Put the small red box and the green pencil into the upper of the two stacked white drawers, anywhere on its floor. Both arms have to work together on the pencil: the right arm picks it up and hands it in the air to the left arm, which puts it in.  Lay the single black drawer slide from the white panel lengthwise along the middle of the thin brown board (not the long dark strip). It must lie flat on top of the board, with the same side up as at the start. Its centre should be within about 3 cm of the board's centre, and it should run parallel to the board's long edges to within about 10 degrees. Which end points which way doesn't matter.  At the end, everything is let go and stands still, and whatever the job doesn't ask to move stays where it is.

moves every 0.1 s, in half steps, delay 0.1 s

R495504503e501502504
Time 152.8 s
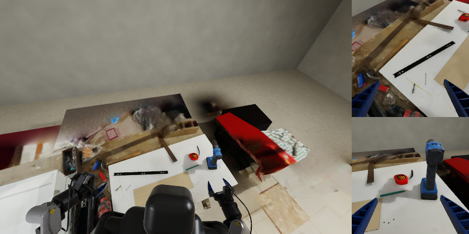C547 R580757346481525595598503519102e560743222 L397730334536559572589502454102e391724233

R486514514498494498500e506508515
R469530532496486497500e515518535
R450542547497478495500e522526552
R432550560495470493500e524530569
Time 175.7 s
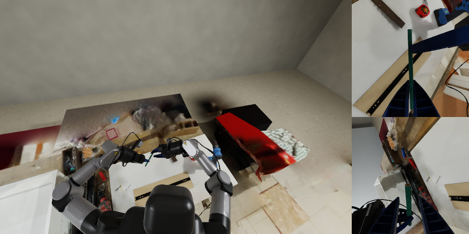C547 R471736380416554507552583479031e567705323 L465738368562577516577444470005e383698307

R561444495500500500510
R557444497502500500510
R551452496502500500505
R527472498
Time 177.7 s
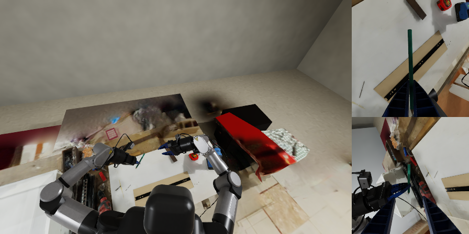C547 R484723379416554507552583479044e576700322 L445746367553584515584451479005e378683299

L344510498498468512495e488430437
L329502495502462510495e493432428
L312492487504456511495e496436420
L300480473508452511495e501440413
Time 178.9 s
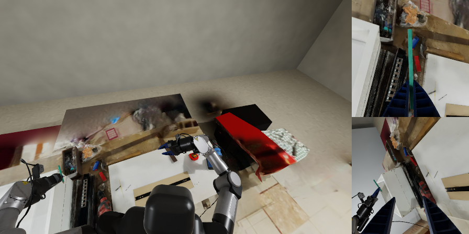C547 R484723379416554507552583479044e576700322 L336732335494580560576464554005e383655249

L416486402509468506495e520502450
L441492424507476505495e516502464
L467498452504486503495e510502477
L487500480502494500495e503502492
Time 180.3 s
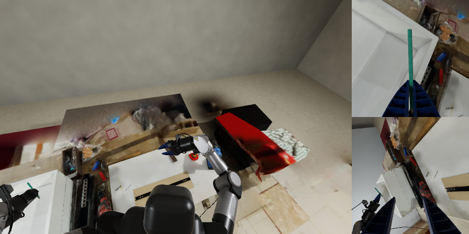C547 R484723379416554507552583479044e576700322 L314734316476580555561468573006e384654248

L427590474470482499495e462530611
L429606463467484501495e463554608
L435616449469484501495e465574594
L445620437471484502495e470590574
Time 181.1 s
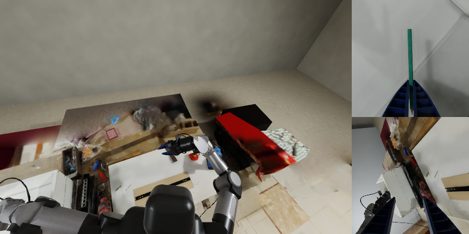C547 R484723379416554507552583479044e576700322 L291774299467592519543497590006e372678279

L495516481e498516500
L499502496
hold
hold
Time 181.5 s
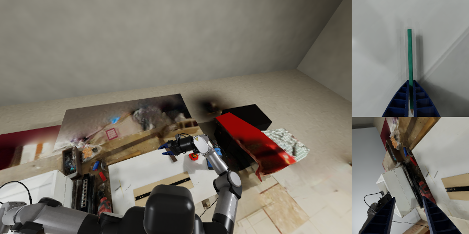C547 R484723379416554507552583479044e576700322 L290778295466593516542500591006e372683279

hold
L502506500
L502512500
L502514500
L498508502
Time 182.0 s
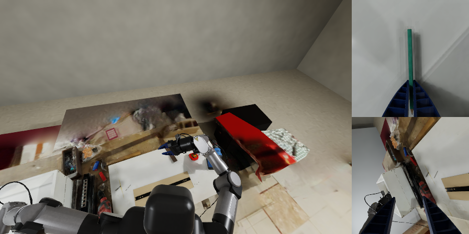C547 R484723379416554507552583479044e576700322 L290780295467593515542500591006e372684280

L498506502
L500506502
L500502502500500500532
L498500502500500502532
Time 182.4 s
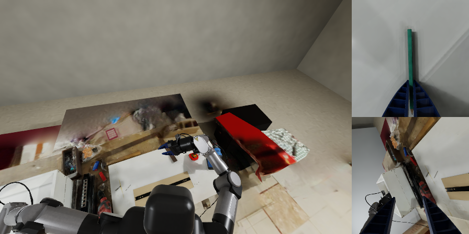C547 R484723379416554507552583479044e576700322 L290781294467593515542500591009e372685280

L497498504500500502523
L504500503500500498505
L504484503e500484490
L500468500e500472488
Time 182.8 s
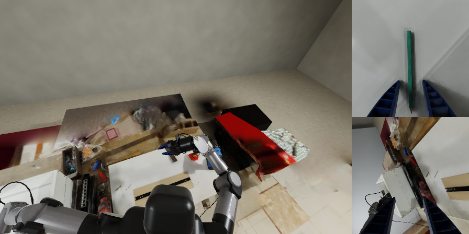C547 R484723379416554507552583479044e576700322 L290780295466593515542500591036e372684280

L498458502
L502464500
L502480500
L504496503
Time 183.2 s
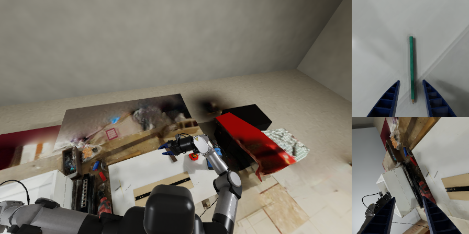C547 R484723379416554507552583479044e576700322 L289773294466593515542501591036e372680278

L506504503
L506502503
L504502503
L502502502
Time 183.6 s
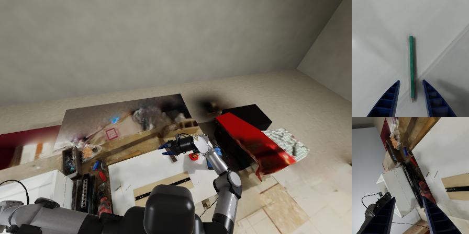C547 R484723379416554507552583479044e576700322 L290773294466593515542501591036e372679278

hold
hold
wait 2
L501490504502500500500e502488498
L504466513508500501500e505466497
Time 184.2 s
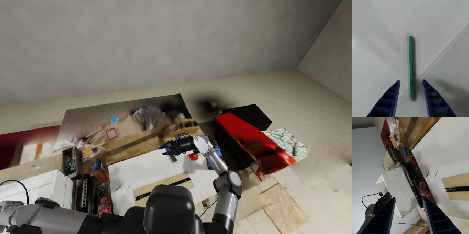C547 R484723379416554507552583479044e576700322 L290773295466593515542500591036e372678278

L508432528516502502500e513438496
L519402549520504503500e522418501
L534382580522510503500e536404518
L557380614520520503500e551402538
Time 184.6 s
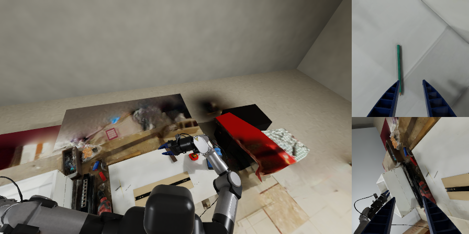C547 R484723379416554507552583479044e576700322 L292757303465590528545490589036e376666279

L584398635514526502500e562410556
L611430647510530500500e570424572
L626466639505532497500e571446578
L628500613497530495500e565466577
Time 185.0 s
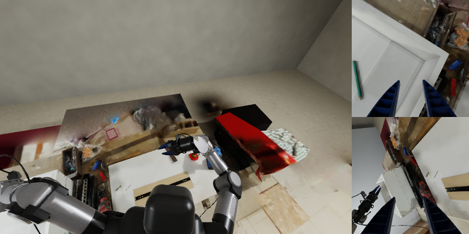C547 R484723379416554507552583479044e576700322 L310737332471585544561482577036e388649289

L609520580493522495500e553482563
L572520544495514495500e532494541
L530512513498506498500e514500516
L506506499
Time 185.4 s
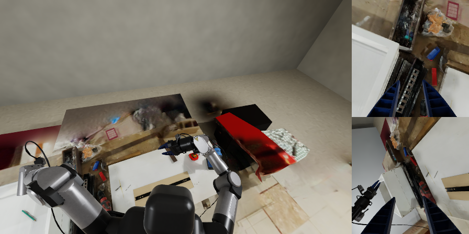C547 R484723379416554507552583479044e576700322 L328739347479587545571482568036e397645300

L503504496
hold
hold
hold
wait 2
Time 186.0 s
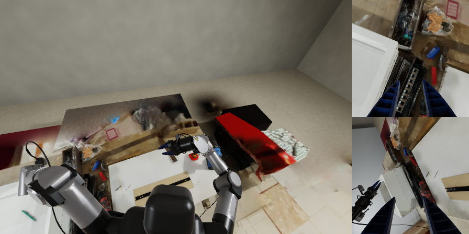C547 R484723379416554507552583479044e576700322 L328740347480587545571481568036e397645301

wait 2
L500502502e501502504
L503508509498502500500e499506506
L507518517498504502500e498510510
L508526530499506504500e498514514
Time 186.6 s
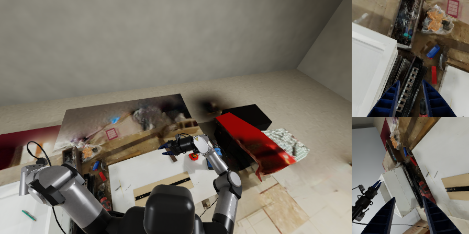C547 R484723379416554507552583479044e576700322 L329741347480587545572482567036e397646302

L513538536497508504500e495518517
L518548539497508504500e493524519
L519552546499510506500e495526521
L525560546497510506500e492530523
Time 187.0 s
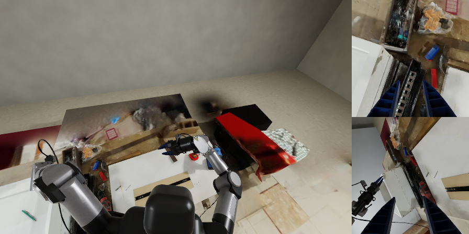C547 R484723379416554507552583479044e576700322 L332749355479587545576486564036e396649305

L531568545497508504500e492534523
L537570548497510504500e490538523
L538574544497508504500e490540523
L540574543500508502500e489542520
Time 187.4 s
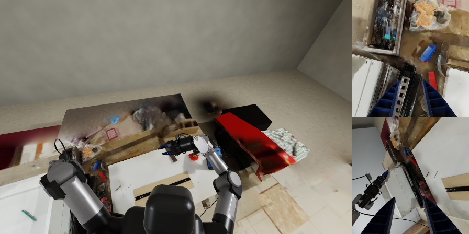C547 R484723379416554507552583479044e576700322 L338762364479587544580490559036e395656310

L543576537498506502500e489544519
L541576533e488544514
L544572529498502502500e488546512
L541570521e489544508
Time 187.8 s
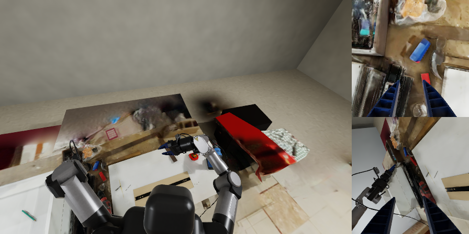C547 R484723379416554507552583479044e576700322 L347778371479588543582493556036e393665313

L542566517498498502500e487544506
L537560510496494499500e488542502
L537554508496494499500e488540500
L530548503496494501500e485540496
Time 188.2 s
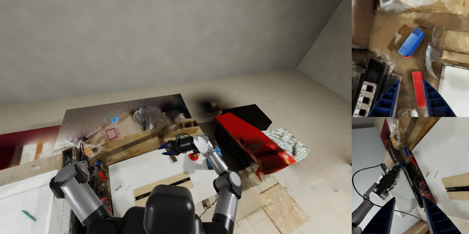C547 R484723379416554507552583479044e576700322 L355791373477588540582495557036e391673315

L529542498498490498500e485536492
L521536497496492499500e487532494
L517532493496492499500e489530492
L513524494496490499500e489526492
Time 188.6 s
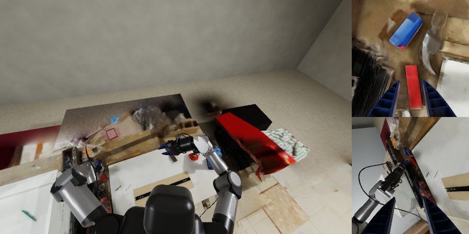C547 R484723379416554507552583479044e576700322 L360799373475590536579497562036e388680314

L509520491496492499500e489522492
L507514493496492499500e491518493
L501512492496494499500e493516493
L501508496498494500500e493512493
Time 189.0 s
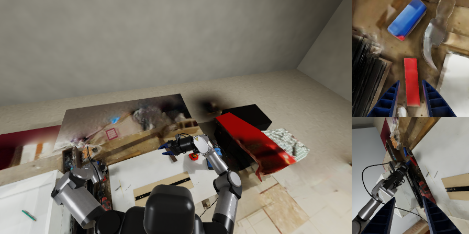C547 R484723379416554507552583479044e576700322 L363803370474591531576500565036e386684312

L499504496e495508495
Le497504495
Le498502498
hold
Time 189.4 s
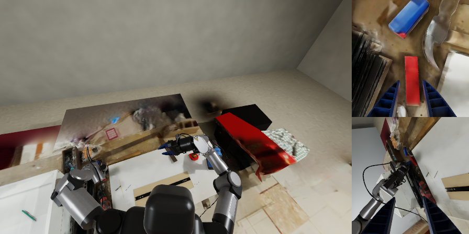C547 R484723379416554507552583479044e576700322 L363804370473591530574500567036e386686311

hold
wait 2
L498504500
L500506502
L497512506500498500500
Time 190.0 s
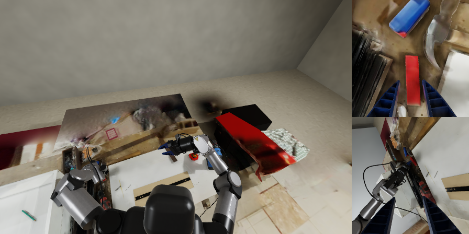C547 R484723379416554507552583479044e576700322 L363805369473591530574500567036e386686312

L497514508
L497516506
L497516504
L495516503
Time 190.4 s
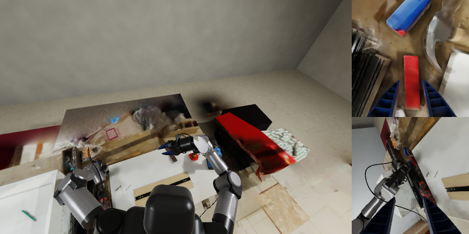C547 R484723379416554507552583479044e576700322 L363808370473592529574500568036e387689313

L495516503
L497514504
L497512504
L497508504
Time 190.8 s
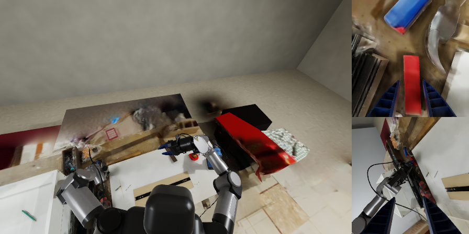C547 R484723379416554507552583479044e576700322 L363811370473592529574500568036e388691314

L497506504
L497504506
L497502506
L497500504500500500464
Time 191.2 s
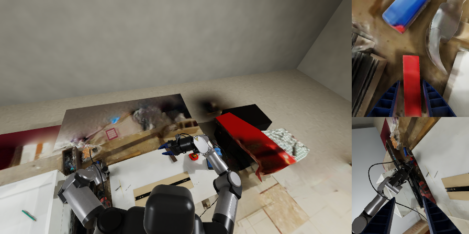C547 R484723379416554507552583479044e576700322 L363812370473592529574500568036e388692315

L497498504500500500464
L497498504502498500478
L497498504502498500478
L498500502500500500478
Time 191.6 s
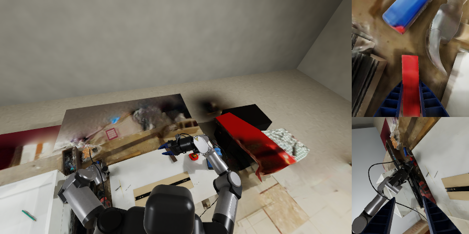C547 R484723379416554507552583479044e576700322 L363812370473592529573500568023e388692315

L498484500
L498468502
L496442497
L495422493
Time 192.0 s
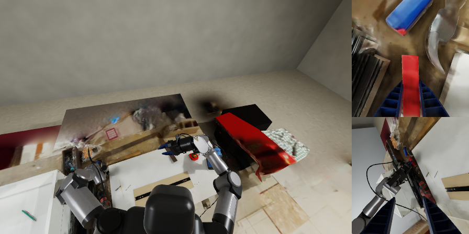C547 R484723379416554507552583479044e576700322 L363808370473592529573500568023e387689312

L476406486504500503490
L465398478506500503490
L456398471506498503490
L456398473506498503490
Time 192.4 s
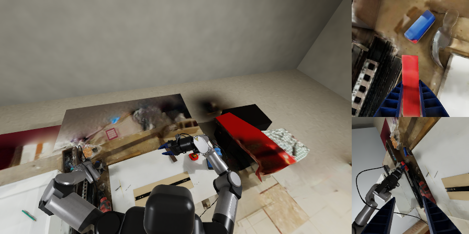C547 R484723379416554507552583479044e576700322 L357789365471591531574501567023e380677300

L456398473506500503490
L457396475508500503490
L452400472508498501490
L450402470508498501490
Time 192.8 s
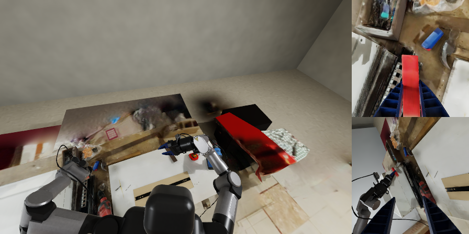C547 R484723379416554507552583479044e576700322 L348769358468589533574502567023e374671281

L442406467508498503490
L441410464508498503490
L434416457506498503490
L426418454506496503490
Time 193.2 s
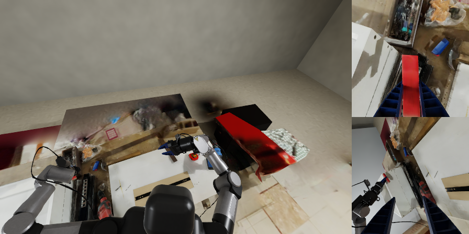C547 R484723379416554507552583479044e576700322 L336751350467587536574501567023e373671264

L421422451508496503490
L421426449508498503490
L419430447508496503490
L421430449508496503490
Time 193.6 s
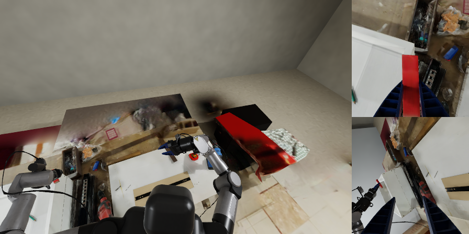C547 R484723379416554507552583479044e576700322 L321736340465585538575501567023e374672255

L432440455506496503490
L443448463506496503490
L469470481
L487488492
